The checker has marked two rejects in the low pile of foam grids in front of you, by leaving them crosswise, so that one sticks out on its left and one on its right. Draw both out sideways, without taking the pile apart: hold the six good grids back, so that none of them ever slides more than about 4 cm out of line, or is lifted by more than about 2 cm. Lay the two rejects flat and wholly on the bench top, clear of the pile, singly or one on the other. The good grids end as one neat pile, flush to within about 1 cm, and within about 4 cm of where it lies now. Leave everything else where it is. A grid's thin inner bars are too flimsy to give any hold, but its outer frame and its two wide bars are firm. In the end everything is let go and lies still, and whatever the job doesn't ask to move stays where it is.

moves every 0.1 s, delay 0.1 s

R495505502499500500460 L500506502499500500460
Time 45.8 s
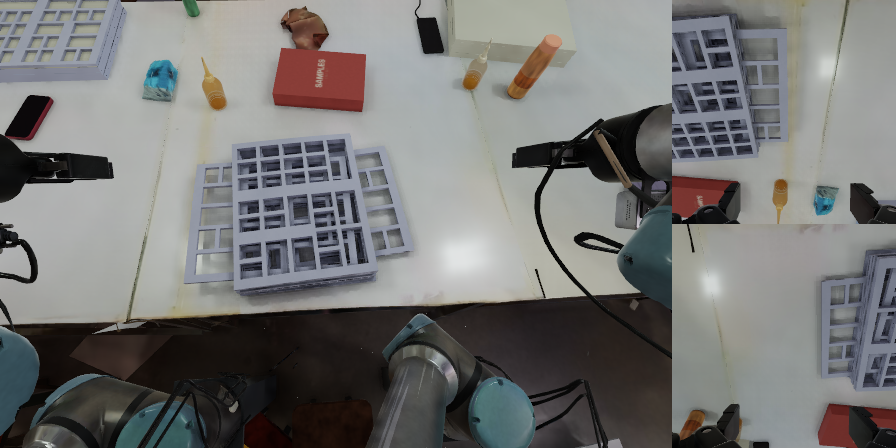C567 R582602323496588548400499493087 L412599311496587549400499493087

R490511505498500500460 L500512504498500500460
R475526512494499499460 L500529510494500499460
R461540518491498499490 L501544515491500499490
R447554525487498499464 L501561520487500499468
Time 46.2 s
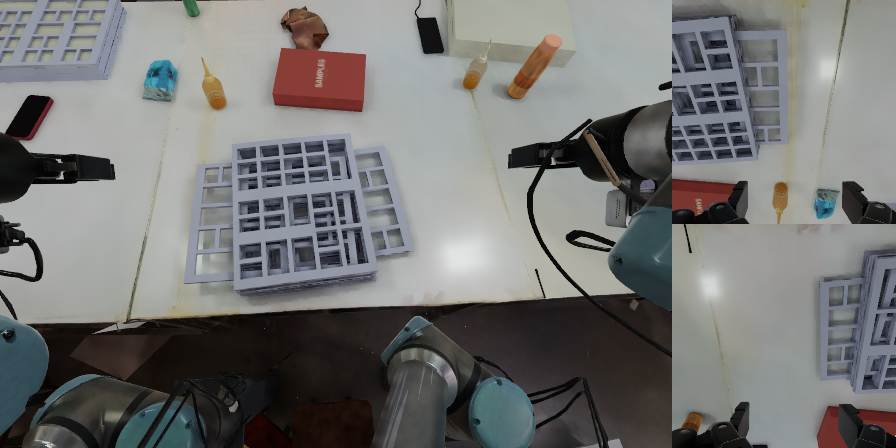C567 R579604324496589546400499493066 L412602312496588548400499493070

R438563529485497498479 L501574524485499498483
R431569532484497498491 L501583527483499498500
R428573533483497498491 L501589529482499498500
R426575533483497498500 L501591529482499498500
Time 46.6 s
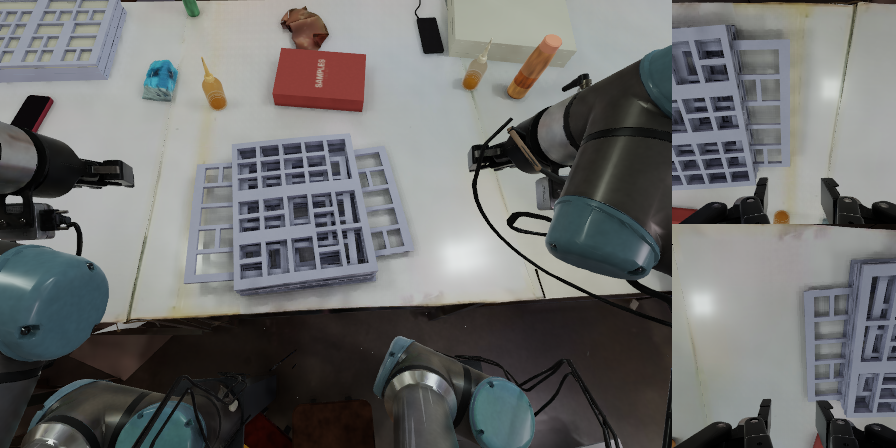C567 R566618331496593536400499491039 L412618318497593537400500493046

R425576533483497498500 L501593529481499498500
R425576533483497497500 L501593528481499498500
R425576533483497497500 L501594527481499498500
R427578533483497497500 L501594525481500498500
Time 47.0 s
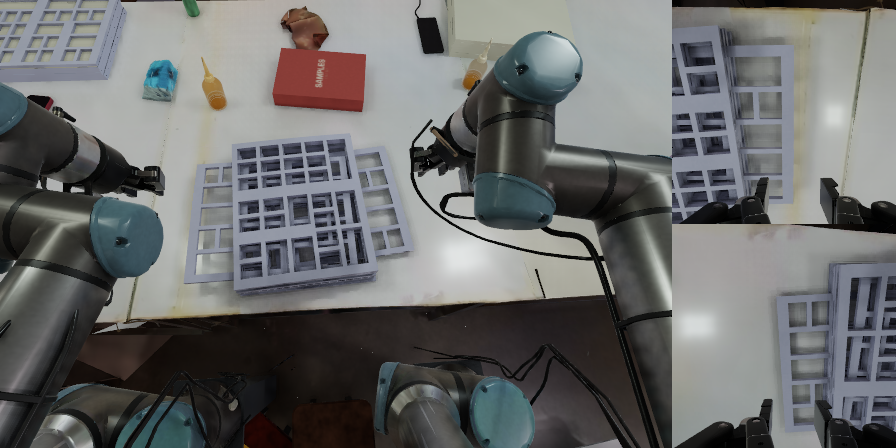C567 R548636338497598522401499489038 L413640325498598522400500492045

R430581532483497498500 L501595524481500498500
R436585528483497498500 L501593520482500498500
R443589525483497498500 L501591517483499498500
R456585519487498498500 L500580513488499498500
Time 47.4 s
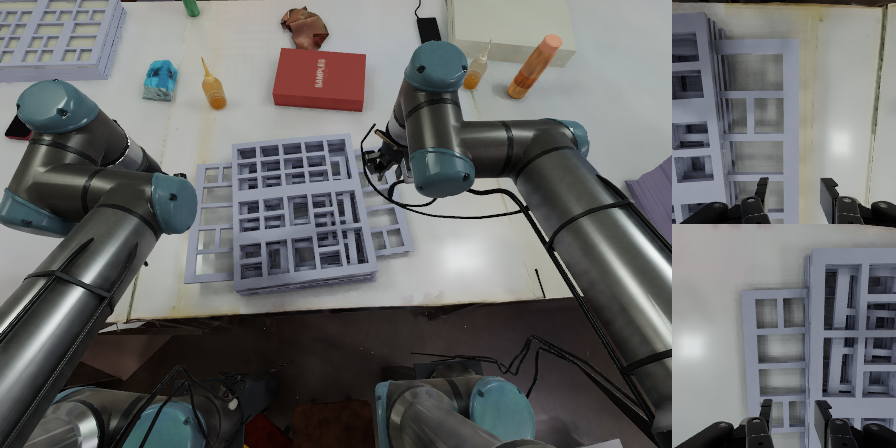C567 R531655346498600507401500486038 L413662331500600506400501492045

R467580514491499499500 L500571509492499499500
R478564509495499499500 L500554506496500499500
R487549505 L500541503
R493533502 L500526501
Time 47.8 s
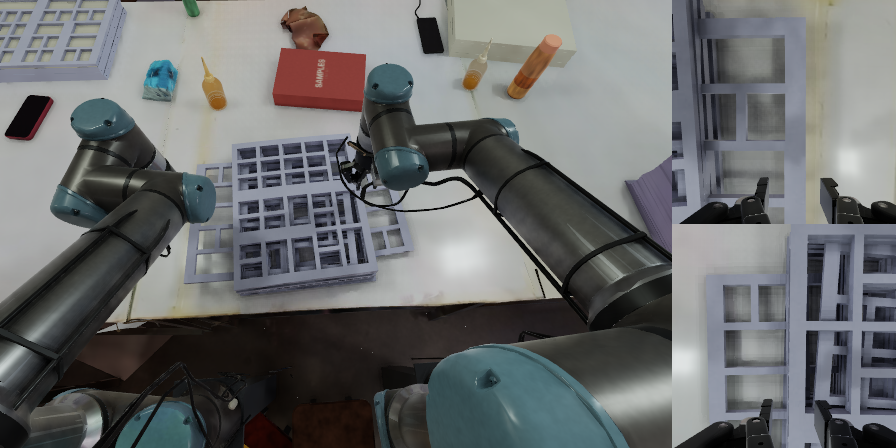C567 R523674350500600499401500485038 L413680333501600498400501491045

R496520501 L500515500
R498511500 L500508500
R499505500 L500504500
R499503500 L500502500
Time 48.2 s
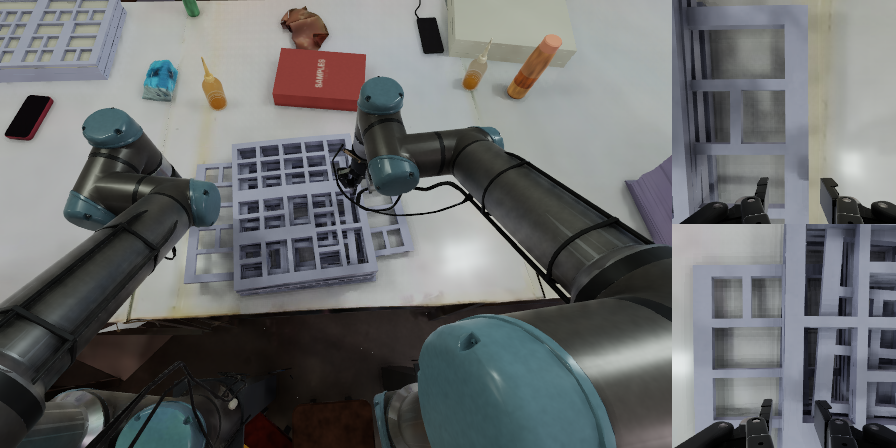C567 R521680350500600498401500485038 L413684334502600498400501491045

hold
hold
hold
hold
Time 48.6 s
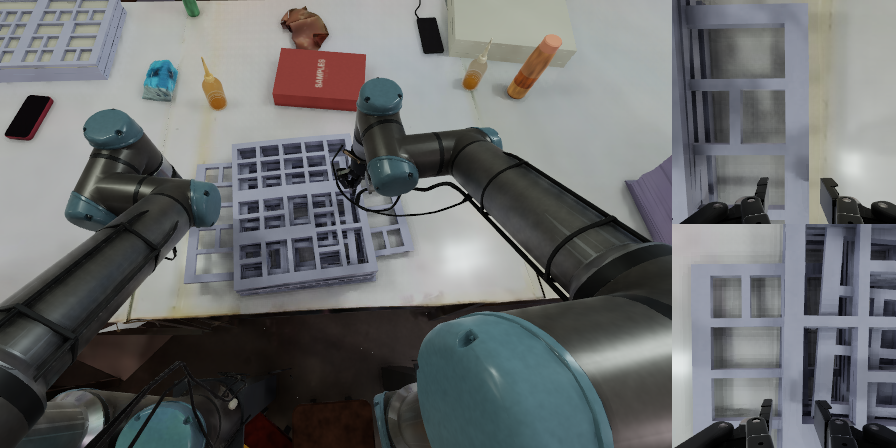C567 R521681350500600498401500485038 L413685334502600498400502491045

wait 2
R500505502 L498504501
R499512503 L497509503499499501500
R499522503 L497516503
R499530503 L497523503
R499532501 L498524502
R499531501 L499524500
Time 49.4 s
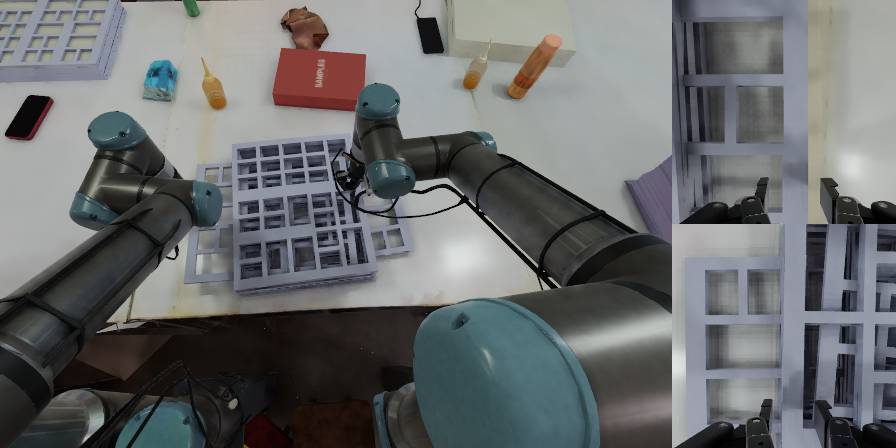C567 R521685351500600498401500485038 L412688334501600497400501491045

R500525500 L499519500
R500519500 L500515500
R500512500499500500462 L500509500500500500460
R500507500499500500462 L500506500500500500460
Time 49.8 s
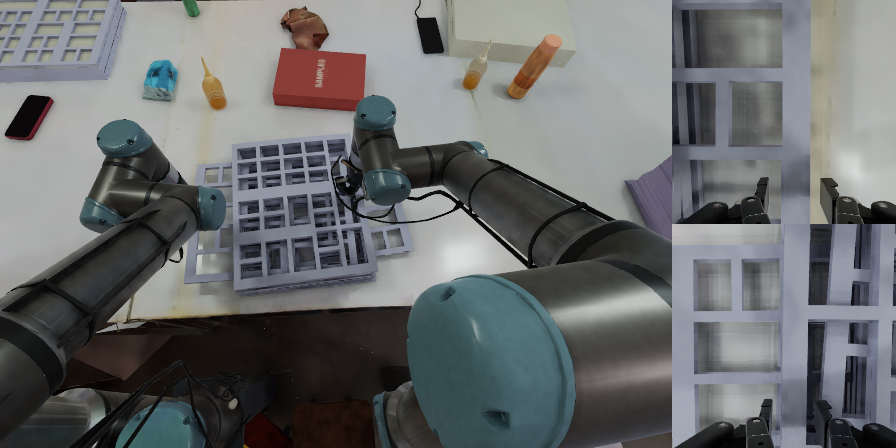C567 R521691351500600498401500485038 L412693334501600497400501491045

R500504500499500500462 L500503500500500500460
hold
R500500500500500501475 L500501500500500500466
R500500500500500501486 L500501500500500500481
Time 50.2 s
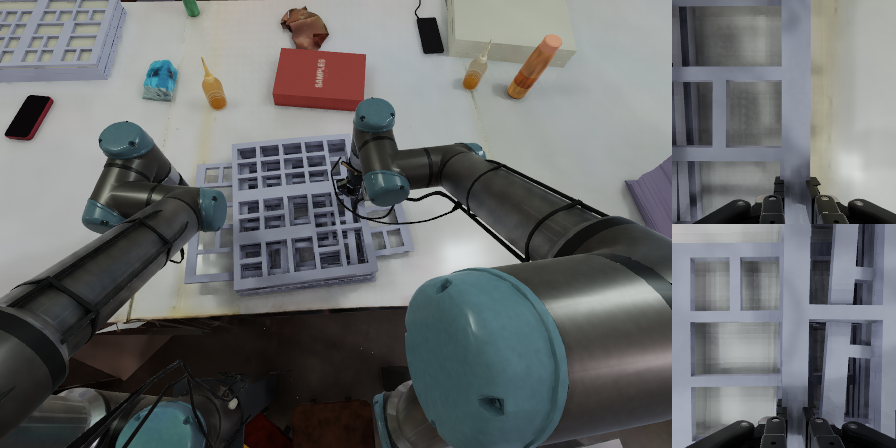C567 R521693351500600497401500485014 L412694334501600497400501491019

R500499500500500501486 L500501500500500500483
R500499500500500500486 L500500500500500500482
R501499500 L500500500500500500482
hold
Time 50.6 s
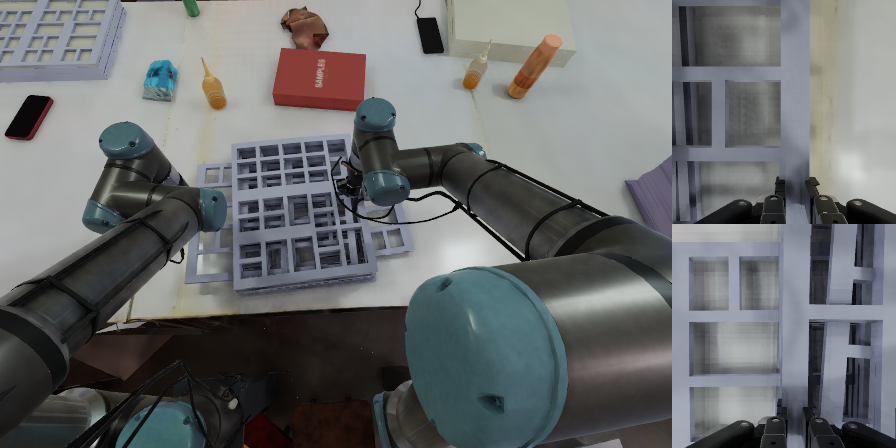C567 R521693351500600497401499484014 L412694334501600497400501491018

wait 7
R499498500 L493497499500500499490
R499495500500500502490 L486495498500500497490
R499493500 L464495495500500497490
R499492500 L445495493501500496490
R500494501 L425496490501500497490
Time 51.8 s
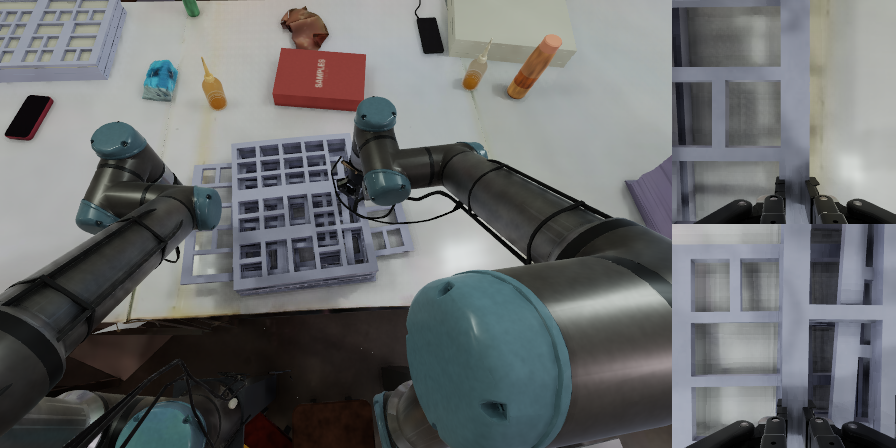C567 R521692351499600497401499485014 L408693333503600497400502491018

R500496501 L410498488
R500498501 L401499486
L396499485
L393499484
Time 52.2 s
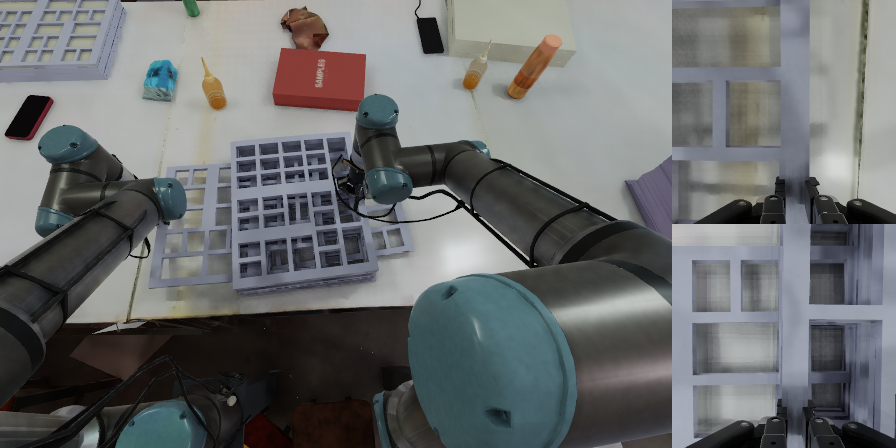C567 R521691351499600497401498485014 L389693331505600497401504491018

L392499484
L391499484
L390499484
L391500484
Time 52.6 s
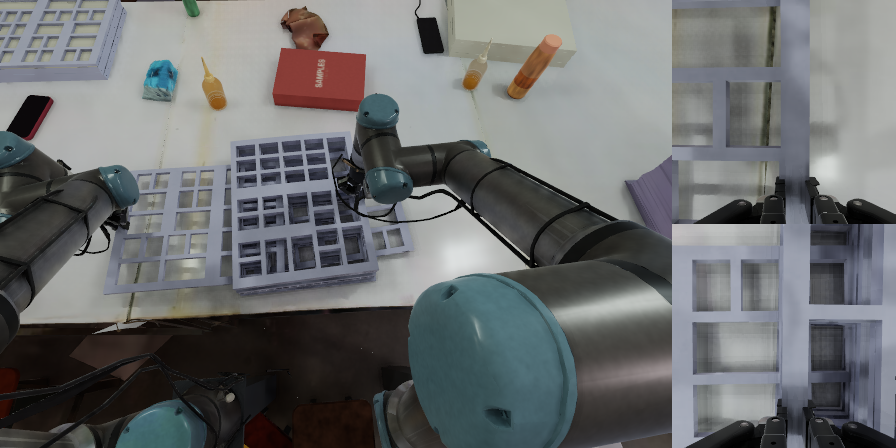C567 R521691351498600497401498485014 L363693327505600498401505491018

L392500484
L400505486
L408510487
R500505500 L427519491500500501490
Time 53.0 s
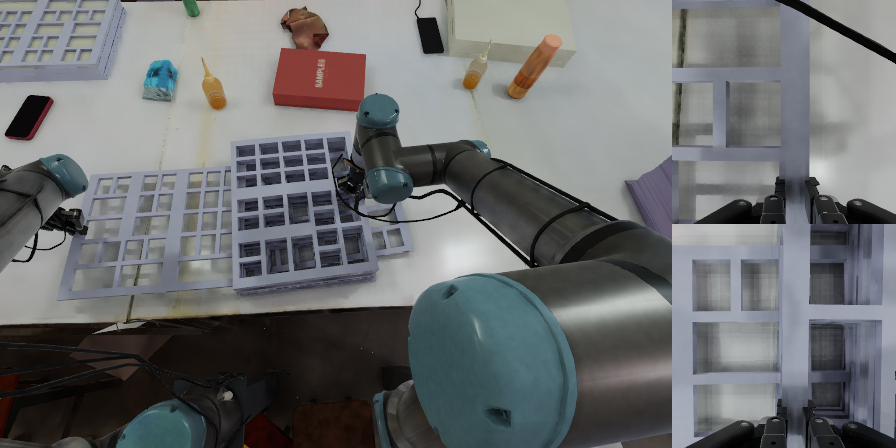C567 R521691351498600497401498485014 L338693323505600498401505491018

R500511500 L443527495499500503490
R500514500 L461527498499500503490
R500516499 L474524500499500504490
R500513499 L485517500
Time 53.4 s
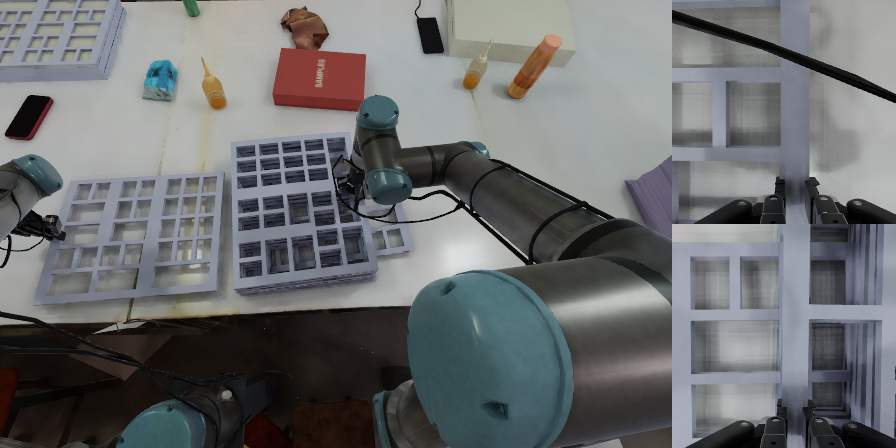C567 R521692351498600497401498485014 L323698321504600497400503491018

R500509499 L491511501
R500506499 L495506501
R500504499 L498503500
R500502499 L499501500
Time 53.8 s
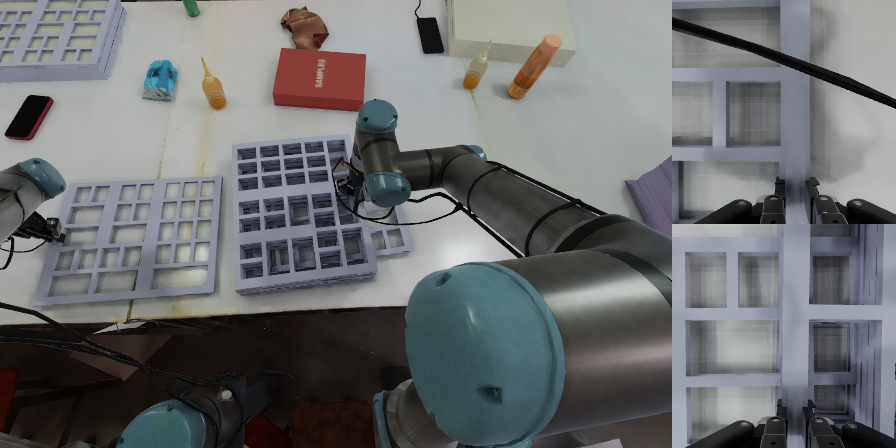C567 R521694351498600497401498485014 L320701321502600496400501491018

L499501500
hold
hold
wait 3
R500499500500500500524 L500499500500500500527
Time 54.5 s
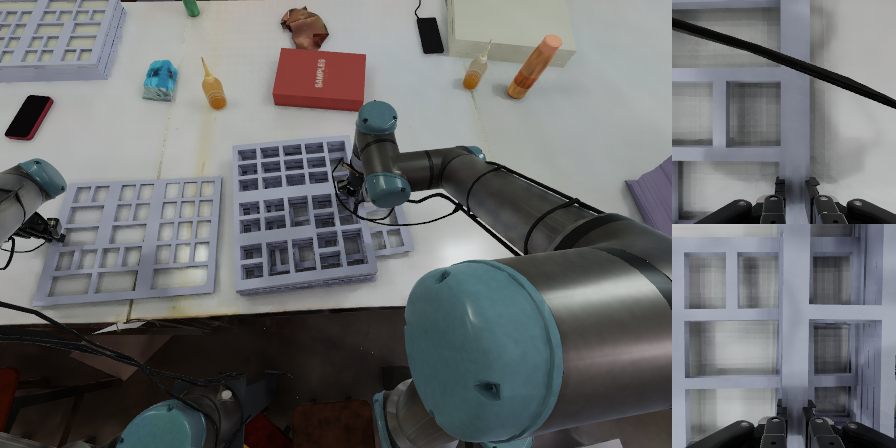C567 R521695351498600497401498485014 L320701321501600496400501491018

R500499500500500500524 L500499500500500500527
R500499500500500500524 L500499500500500500527
R500498501501500500524 L500499500500500500527
R500497501501500500516 L500490500500500500523
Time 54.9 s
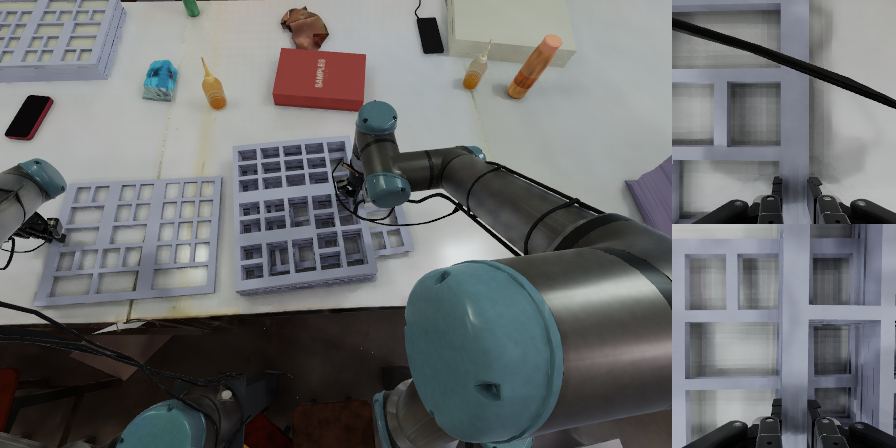C567 R521695351498600497401498485029 L320702321501600496400501491030

R500495501 L500482500500500500507
R500490501 L506464502
R500486500 L512448503
R500480500 L534448506501499500493
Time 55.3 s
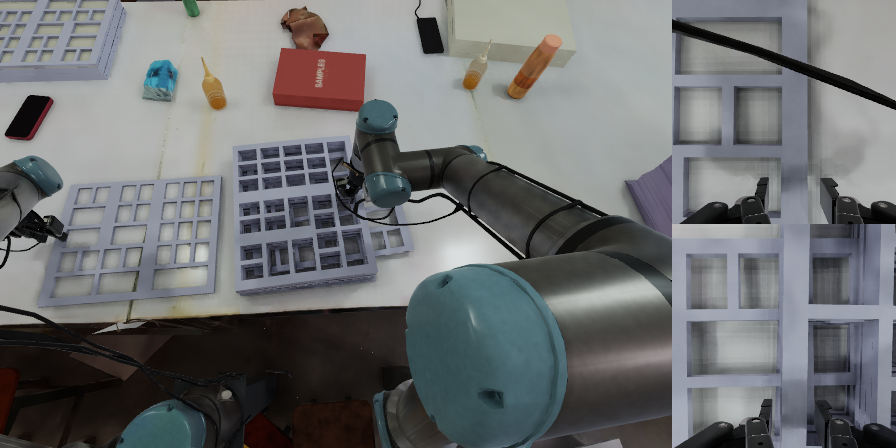C567 R521694351498600497401498485038 L321698321501600496400501491045

R500476500 L554452509501499500493
R503476501 L576465511501499500493
R505477501 L592478513
R511482503 L602487514500499501500
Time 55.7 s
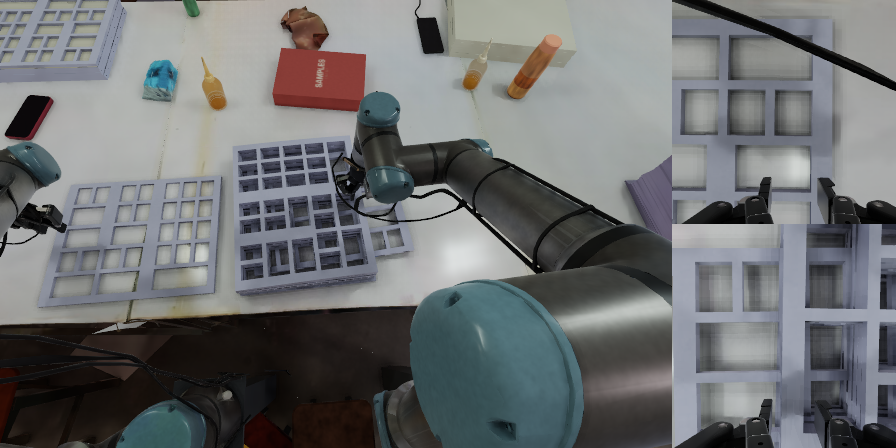C567 R521688351498600497401498485038 L331687323501600497401501490039

R516487504 L608492514
R524494506500499500507 L610495514500498501500
R530499508500499500507 L611496514
R537503510500499500507 L612496514501498501500
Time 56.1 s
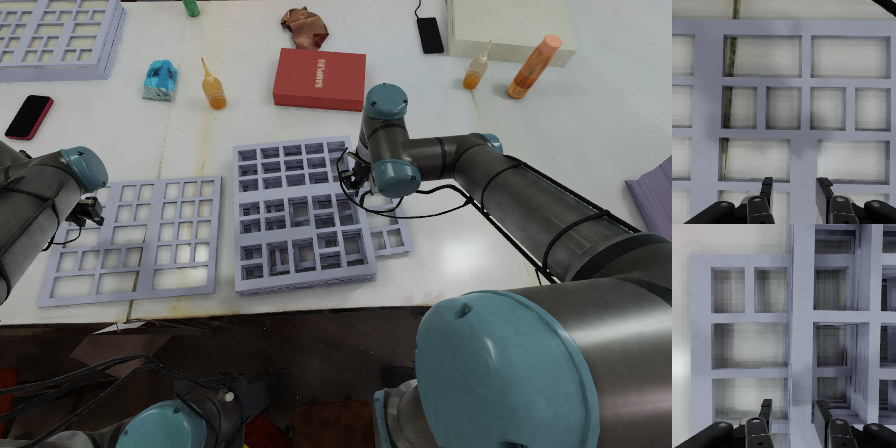C567 R524685352498600498401498484038 L357684327501600496401500489038

R543506511499499499507 L612496514
R546508512 L613496514501498501500
R547509512499499499500 L613496514
R544512511 L613497514500498501500
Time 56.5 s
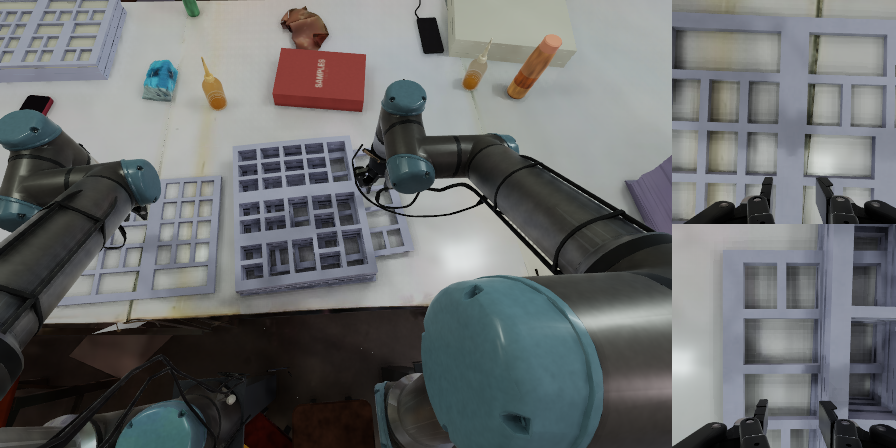C567 R533685355499600497401498483045 L383683331500600497401500487038

R541513510500499500500 L613497514
R534515508 L612497514500498501500
R529517506 L611497514
R521518504 L600497512
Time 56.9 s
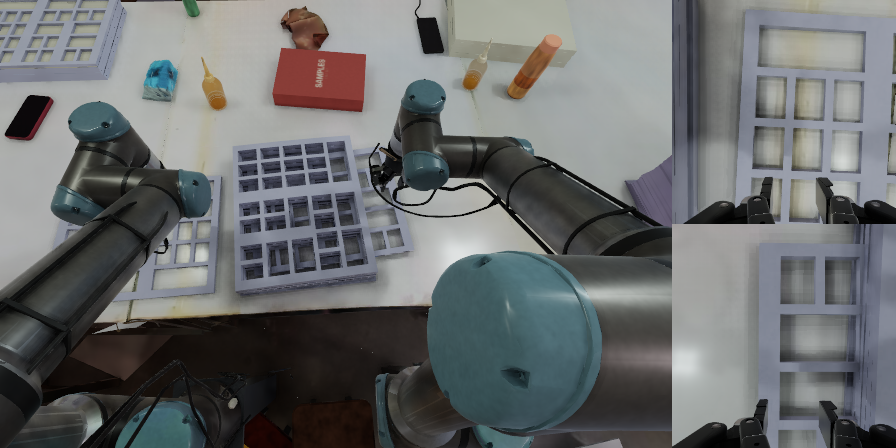C567 R543688357499600497402499483045 L410682335499600497401499486038

R515518503 L590497511
R510515502 L570497508
R506513501 L554498507
R504509500 L535499504
